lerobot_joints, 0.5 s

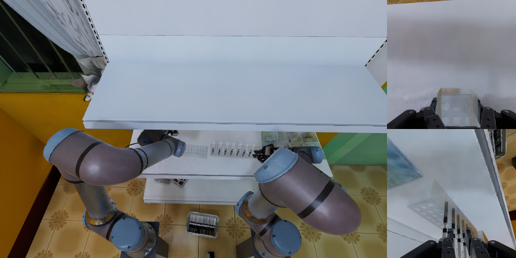R joints 43 -92 141 -121 -46 -113, 422 -284 658, 36 65 -67, -87 50 1, 22. L joints 65 -75 121 -134 -84 71, 491 255 594, -1 11 -99, 100 -9 -2, 58. Camera -109 29 1656, 57 3 -82, 2 -100 -2
{"right_j1.pos": 43.4, "right_j2.pos": -92.4, "right_j3.pos": 141.5, "right_j4.pos": -120.7, "right_j5.pos": -45.5, "right_j6.pos": -113.1, "right_grip.pos": 25, "left_j1.pos": 65.4, "left_j2.pos": -74.6, "left_j3.pos": 121.4, "left_j4.pos": -133.7, "left_j5.pos": -83.9, "left_j6.pos": 71.2, "left_grip.pos": 67}

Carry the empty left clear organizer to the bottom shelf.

{"right_j1.pos": 62.6, "right_j2.pos": -93.7, "right_j3.pos": 150.8, "right_j4.pos": -140.5, "right_j5.pos": -41.0, "right_j6.pos": -96.6, "right_grip.pos": 54, "left_j1.pos": 69.3, "left_j2.pos": -75.4, "left_j3.pos": 123.1, "left_j4.pos": -136.3, "left_j5.pos": -83.5, "left_j6.pos": 86.3, "left_grip.pos": 20}
